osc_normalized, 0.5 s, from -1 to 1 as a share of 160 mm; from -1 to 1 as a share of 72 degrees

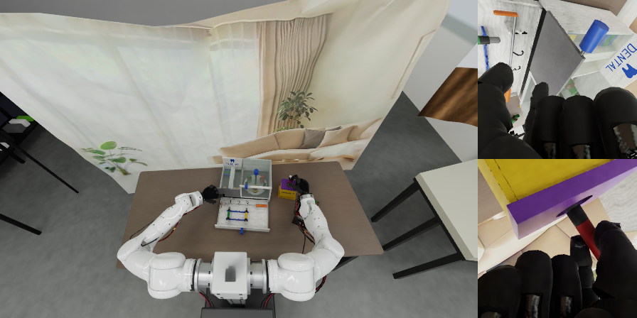R 607 -346 151, 49 84 -21, -86 50 -1, 15, tips -18 -142 193, 0 -156 178, -18 -126 102, 0 -129 94, 5 -127 81. L 474 123 171, 4 -24 -97, 74 -65 19, 33, tips -25 139 192, -12 172 189, -16 121 101, -5 122 92, 9 124 83. Camera -127 -53 1317, 62 3 -78, 1 -100 -3

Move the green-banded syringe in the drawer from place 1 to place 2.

[0.001, 0.001, 0.006, 0.002, -0.001, -0.003, 0.28, -0.051, 0.064, 0.024, -0.031, -0.059, 0.046, 0.000, 0.000, 0.000, 0.000, 0.000, 0.000, 0.000, 0.000, 0.000, -0.182, -0.233, -0.349, 0.065, -0.041, -0.456, 0.38, 0.013, 0.013, -0.005, 0.004, -0.007, -0.003, 0.000, 0.000, 0.000, 0.000, 0.000, 0.000, 0.000, 0.000, 0.000]
